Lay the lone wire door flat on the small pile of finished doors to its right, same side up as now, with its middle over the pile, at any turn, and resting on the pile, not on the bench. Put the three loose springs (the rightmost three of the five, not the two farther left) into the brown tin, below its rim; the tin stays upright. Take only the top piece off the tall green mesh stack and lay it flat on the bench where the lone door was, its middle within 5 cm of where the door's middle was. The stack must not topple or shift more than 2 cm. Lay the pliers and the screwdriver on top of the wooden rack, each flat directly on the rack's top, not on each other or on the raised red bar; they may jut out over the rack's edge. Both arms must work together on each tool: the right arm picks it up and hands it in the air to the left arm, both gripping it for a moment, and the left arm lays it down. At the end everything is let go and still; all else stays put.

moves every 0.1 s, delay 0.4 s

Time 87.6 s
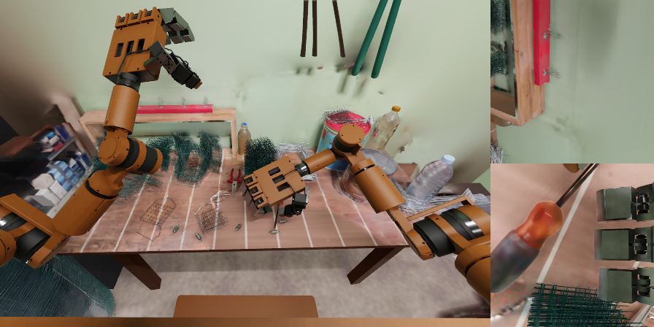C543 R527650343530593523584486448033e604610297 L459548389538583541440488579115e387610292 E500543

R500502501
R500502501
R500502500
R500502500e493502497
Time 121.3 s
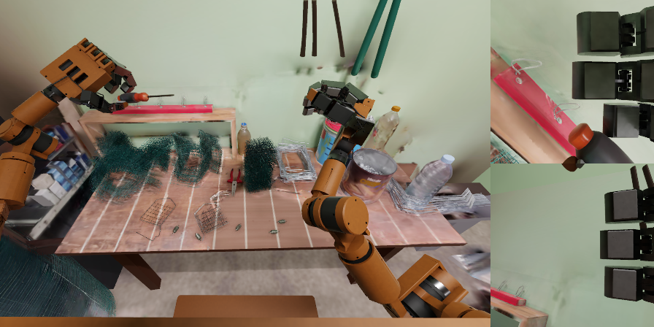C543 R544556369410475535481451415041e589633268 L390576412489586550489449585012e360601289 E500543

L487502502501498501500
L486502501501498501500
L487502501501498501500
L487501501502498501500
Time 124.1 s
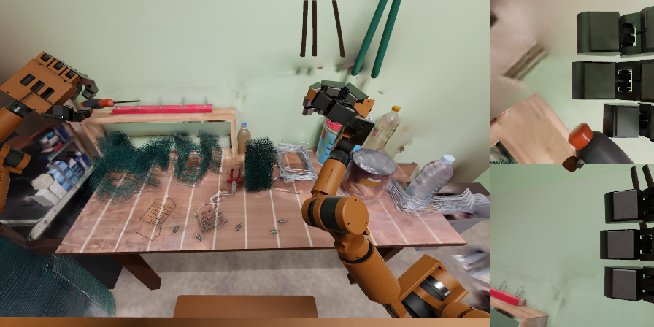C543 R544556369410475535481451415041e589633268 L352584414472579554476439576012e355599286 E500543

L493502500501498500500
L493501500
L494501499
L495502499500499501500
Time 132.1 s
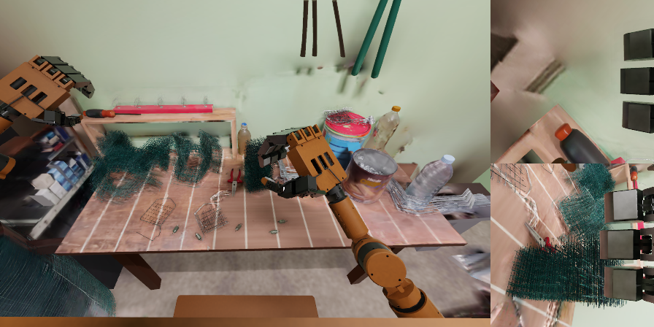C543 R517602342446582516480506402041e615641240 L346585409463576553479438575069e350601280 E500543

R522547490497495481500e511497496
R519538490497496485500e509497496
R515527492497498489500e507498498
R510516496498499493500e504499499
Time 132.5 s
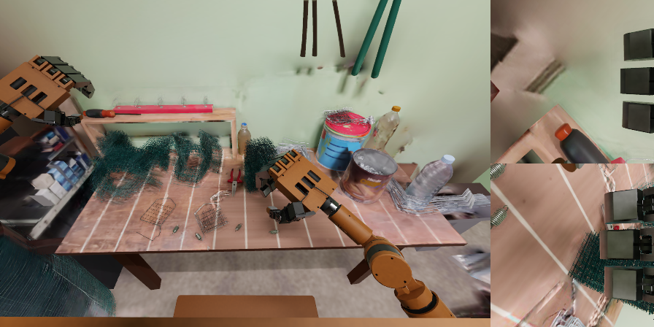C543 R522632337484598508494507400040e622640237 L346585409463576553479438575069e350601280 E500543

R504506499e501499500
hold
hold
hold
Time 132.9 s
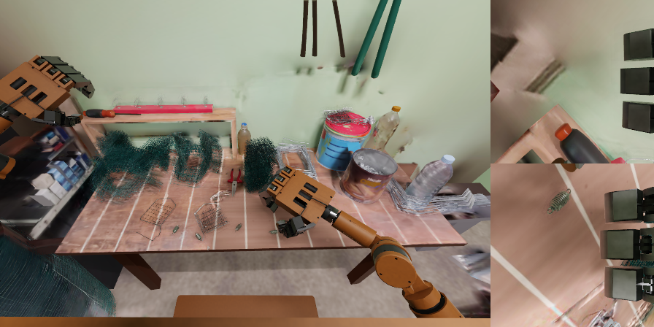C543 R529646334504600504499504400040e625639235 L346585409463576553479438575069e350601280 E500543

hold
R504505503500497500500
R507509505500494500500
R508510506500494500500
R505511505
R503512503
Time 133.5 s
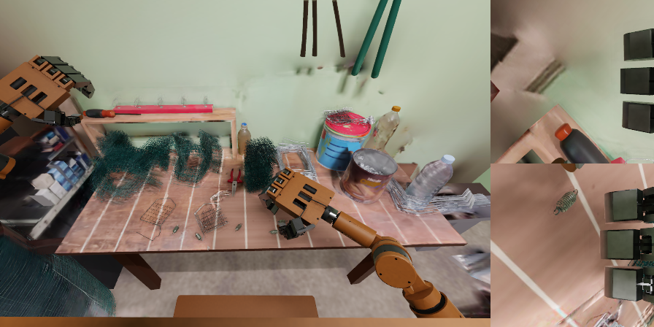C543 R530648334505600503501503400040e627638237 L346585409463576553479438575069e350601280 E500543

R502510501
R501507500499500500489
R500507500499500500489
R500506500500500500493
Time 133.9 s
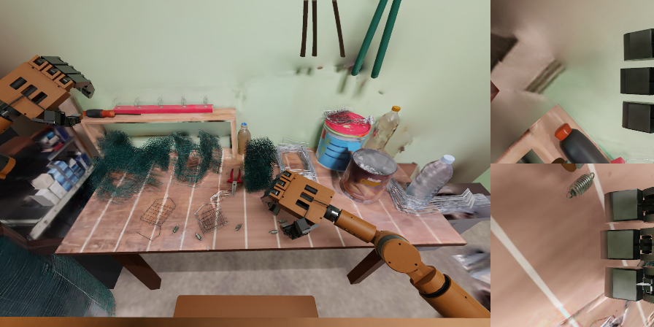C543 R532653336506600504507504400041e639633245 L346585409463576553479438575069e350601280 E500543

R500505500500500500491
R500503500500500500495
R501502501501500500493
R501502501
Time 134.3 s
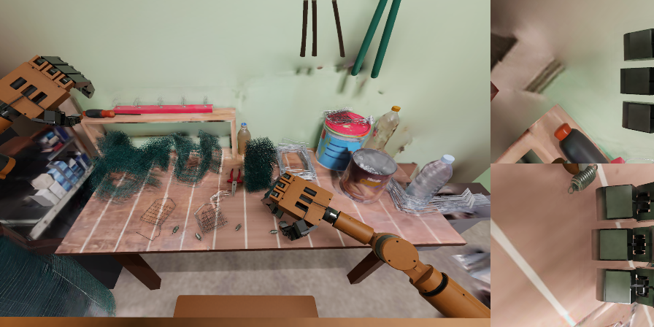C543 R532655336504600503507503400024e641632246 L346585409463576553479438575069e350601280 E500543

R501502501e497502497
R501502501e496502497
R502502501
R502495501
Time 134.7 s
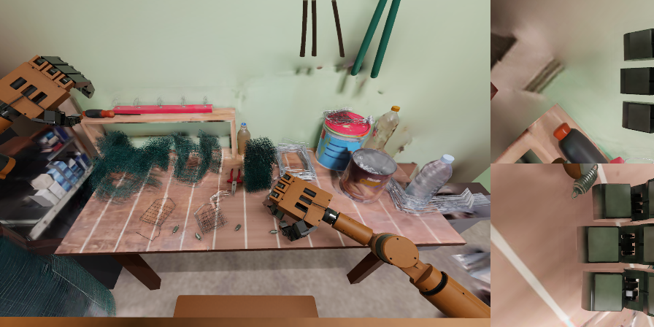C543 R531656336503600503507502400013e641631246 L346585409463576553479438575069e350601280 E500543

R501489501
R501487501
R501487501
R501487501
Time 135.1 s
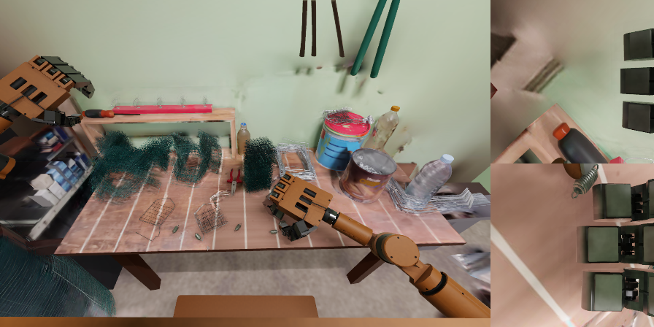C543 R531656336502600503507502400013e641632246 L346585409463576553479438575069e350601280 E500543

R501486500
R500490501
R500496501
hold
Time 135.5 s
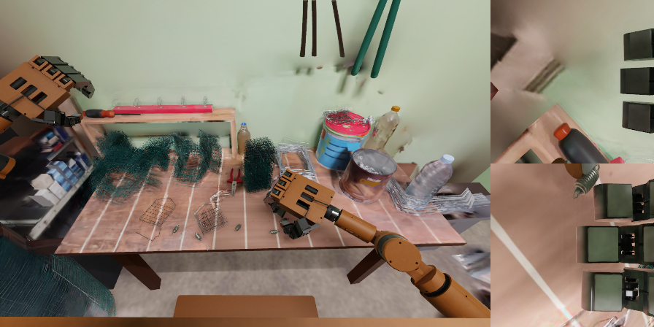C543 R533652336505600503507503400012e640633245 L346585409463576553479438575069e350601280 E500543

hold
hold
hold
R519492513501502498500e506496503
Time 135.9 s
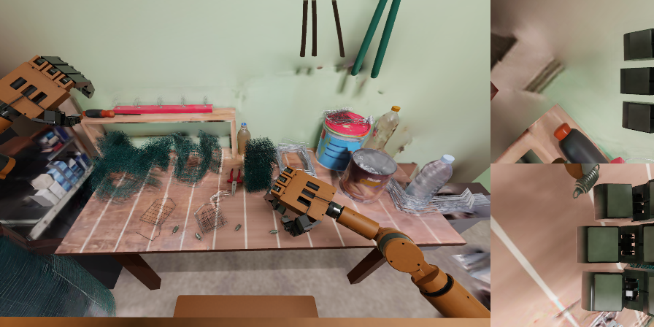C543 R532648336505600504507503400012e638633245 L346585409463576553479438575069e350601280 E500543

R566467543504508494500e525483512
R615432567508514490500e545466519
R578451544507510493500e531476513
R580439534507511493500e531472509
R602416530507514492500e539462509
R585423525510513493500e530468505
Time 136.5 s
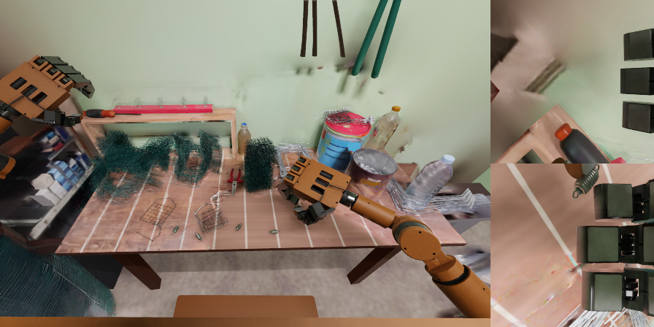C543 R551639347511599505500505400012e644629247 L346585409463576553479438575069e350601280 E500543

R531467507504504498500e512486502
R505497500
hold
hold
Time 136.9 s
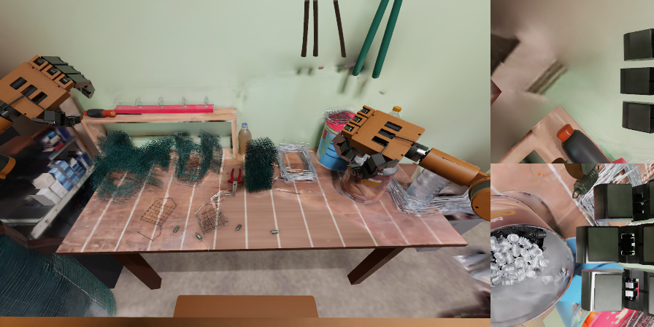C543 R588611363523596514483518403012e658616252 L346585409463576553479438575069e350601280 E500543

hold
R514506509498504498500e499500504
R547520527493512494500e498498511
R571530536489518492500e498496516
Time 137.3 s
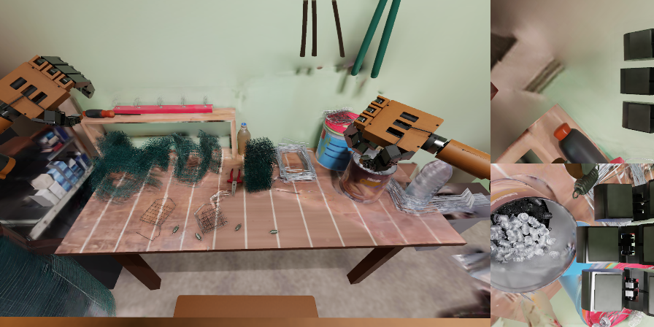C543 R594603364524596516481521404012e661613253 L346585409463576553479438575069e350601280 E500543

R559524526491515494500e498496513
R526509510496506497500e499498506
R503501501
hold
hold
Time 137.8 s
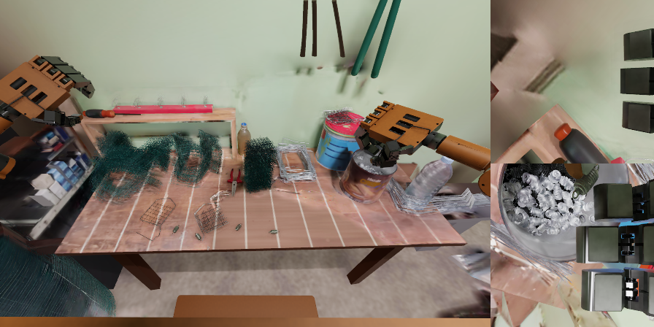C543 R615613374533594499465512407012e661612256 L346585409463576553479438575069e350601280 E500543

hold
hold
R500506499
R499512499
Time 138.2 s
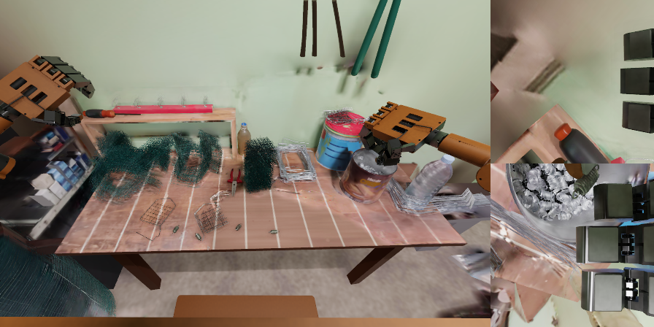C543 R619614376535594497462511408012e660612257 L346585409463576553479438575069e350601280 E500543

R498513499
R499511499
R500508499
R500505499
R500502500500500500522
R500500500500500500522
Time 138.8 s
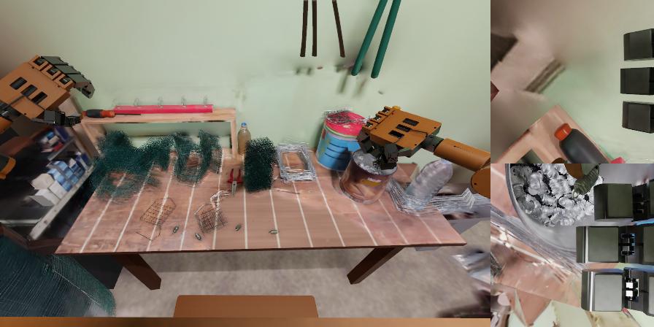C543 R618619375535594496463510408012e660613256 L346585409463576553479438575069e350601280 E500543

R500497500
R500495500
R500491500500500500506
R500487500500500500506
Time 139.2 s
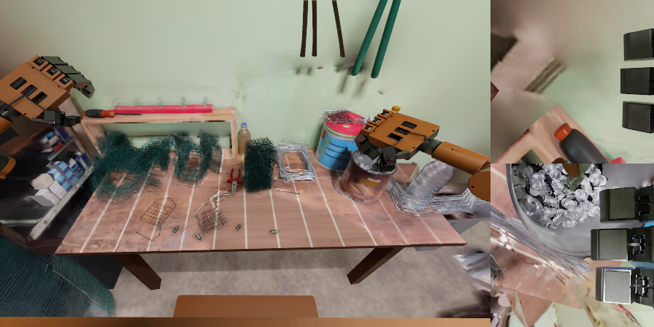C543 R618620375535594496462510408032e660613255 L346585409463576553479438575069e350601280 E500543

R500486501
R500486501
R500486500
R501486500e495501507
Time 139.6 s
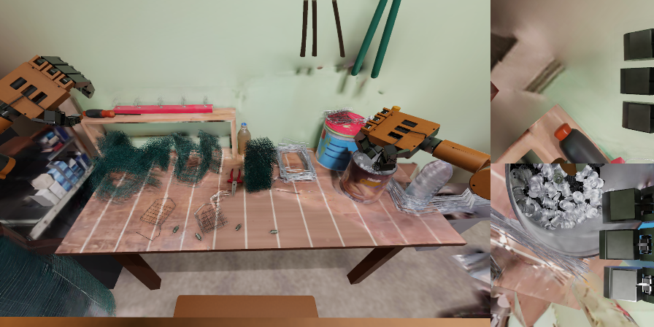C543 R617619375534594496463510408039e660613255 L346585409463576553479438575069e350601280 E500543

R501492500e495503504
R499498500
hold
hold
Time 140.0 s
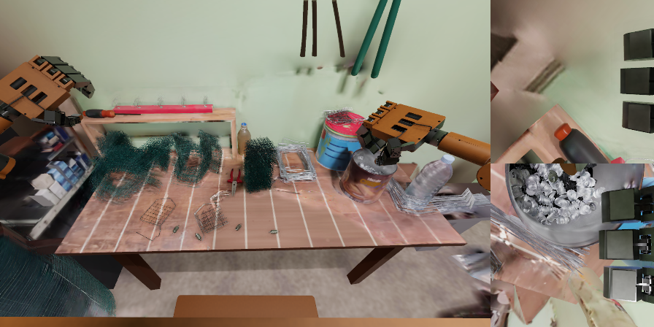C543 R617612375534594496463510408038e660612258 L346585409463576553479438575069e350601280 E500543

R482498495501498501500e492507502
R444492484501494504500e474519509
R422486474501492507500e460527513
R440487477501494506500e466522509
R476494490501498503500e485509503
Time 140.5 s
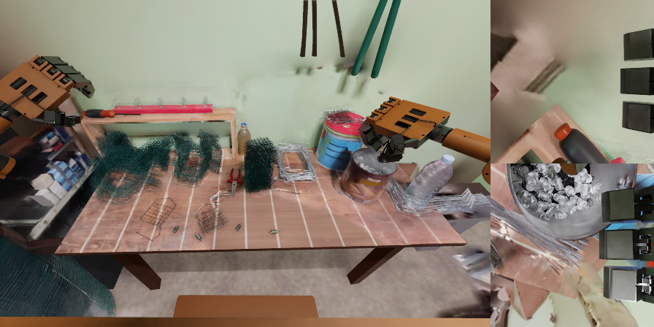C543 R617610375534594497463511408038e657613260 L346585409463576553479438575069e350601280 E500543

R497498499
hold
hold
hold
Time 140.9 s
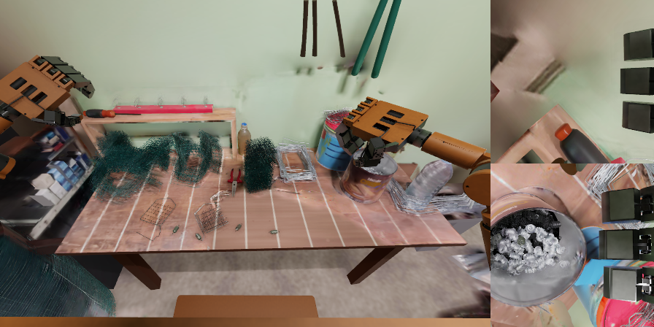C543 R591606366527596501471509405038e646621264 L346585409463576553479438575069e350601280 E500543

R490510498499498500500e497504497
R464534490499493500500e487515487
R432560475498487502500e476527473
R406576455497483505500e466534460
R393574438497483508500e461534449
R392561427497486511500e459528444
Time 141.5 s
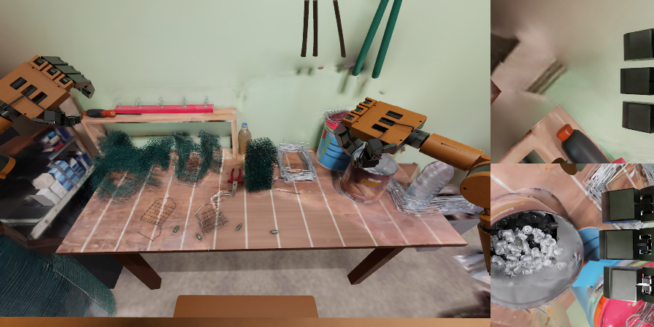C543 R591606366527596502471510405038e645622263 L346585409463576553479438575069e350601280 E500543

R404541427497489512500e462520445
R426523438498493511500e469512454
R456509462499497508500e481505470
R484502486499499503500e492501489
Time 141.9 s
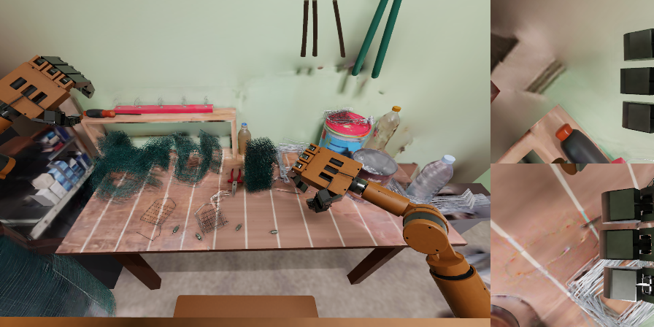C543 R549639345519598504495505400038e630636245 L346585409463576553479438575069e350601280 E500543

R497500498
hold
hold
hold
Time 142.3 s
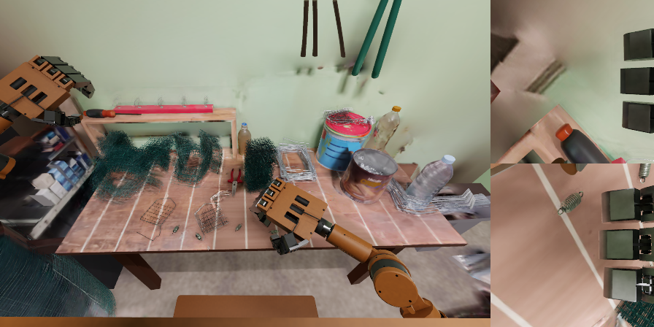C543 R522648323505600503504502400038e619641228 L346585409463576553479438575069e350601280 E500543

R502504503500502500500
R505508507500503500500
R505509508500504500500
R503510506
R502513503
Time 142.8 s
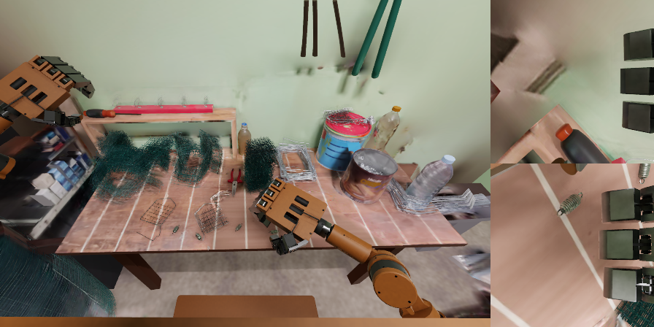C543 R522649323506600503503503400038e619641227 L346585409463576553479438575069e350601280 E500543

R501510501
R500506500500499500491
R500506500500499500491
R500506500500500501493
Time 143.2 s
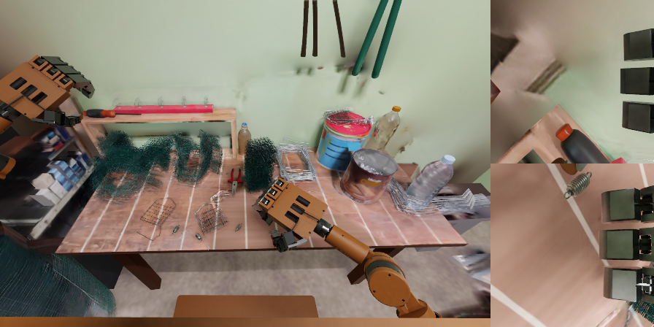C543 R524652326506600503498503400038e618641226 L346585409463576553479438575069e350601280 E500543

R500505500500500500491
R501504500500500500495
R501503501500500500493
R501502501e497500498
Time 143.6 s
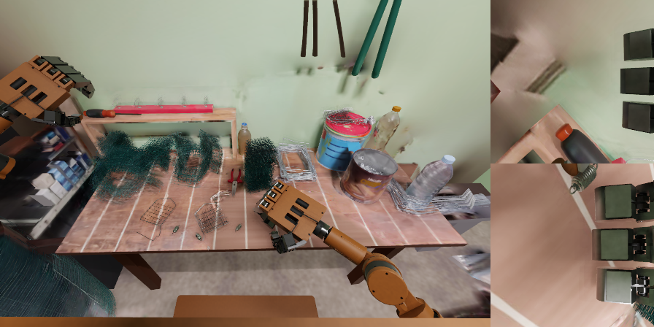C543 R524655327505600503499503400024e622640228 L346585409463576553479438575069e350601280 E500543

hold
R500500500500500500500
R500500500
hold
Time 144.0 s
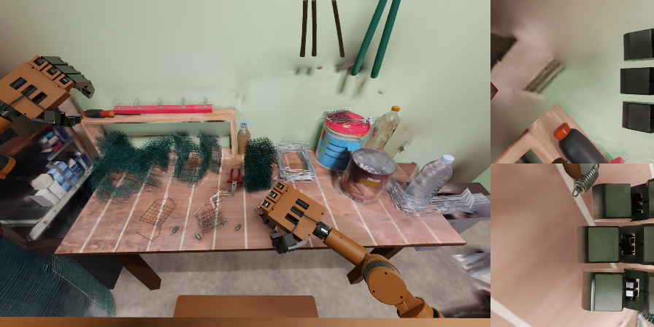C543 R523656326503600502499502400013e624640229 L346585409463576553479438575069e350601280 E500543

hold
hold
hold
hold
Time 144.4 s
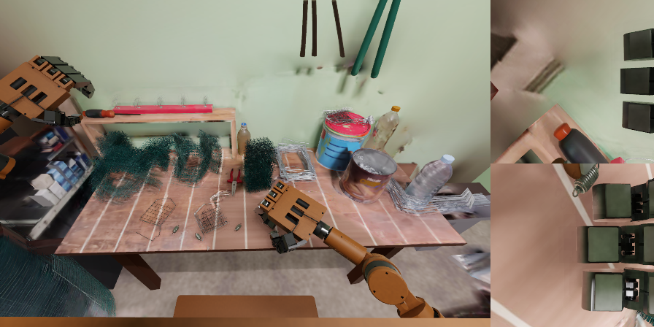C543 R523655326502600502499502400013e623640229 L346585409463576553479438575069e350601280 E500543

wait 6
R500494500
R500488500
R500486500
R500486500
R500489500
R500495500
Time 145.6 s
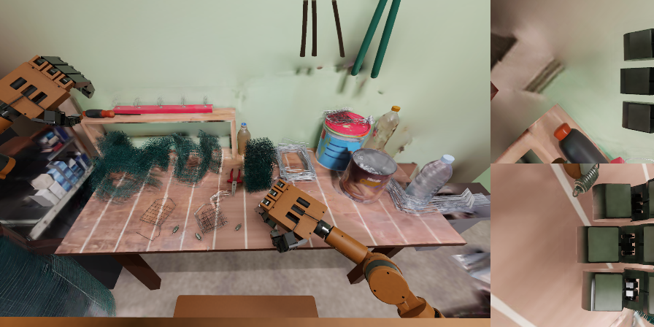C543 R524653327502600502499502400013e622640228 L346585409463576553479438575069e350601280 E500543

hold
hold
hold
R511498511501501498500e505499506
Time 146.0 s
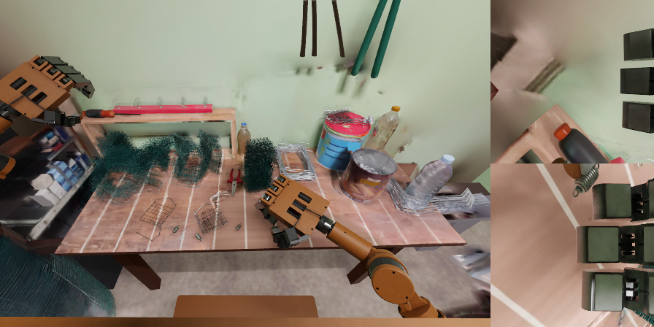C543 R523648327502600502499502400013e619641228 L346585409463576553479438575069e350601280 E500543

R541491538503504494500e515496523
R578475568506509489500e526490541
R609451587508513487500e534482554
R628425588509516487500e538474559
R577449548506510493500e523482533
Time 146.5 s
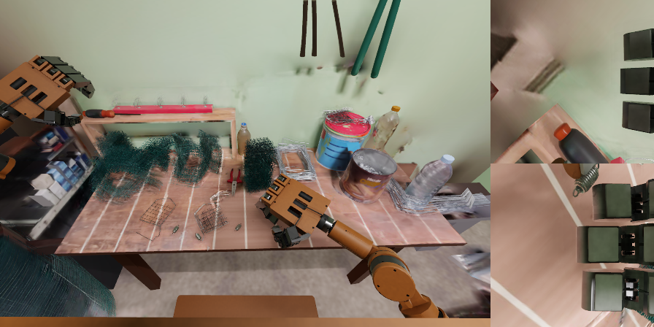C543 R527648330504600502499502400013e621640231 L346585409463576553479438575069e350601280 E500543

R574441535506511495500e523479528
R599418535506515496500e530469537
R599410531510516496500e528468533
R558444511505509499500e518478519
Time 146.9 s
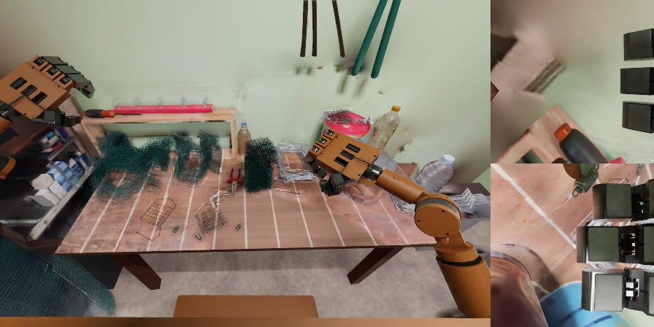C543 R572626363523597511481515403013e634633252 L346585409463576553479438575069e350601280 E500543

R521479502501503500500e507491507
R503497500
hold
hold
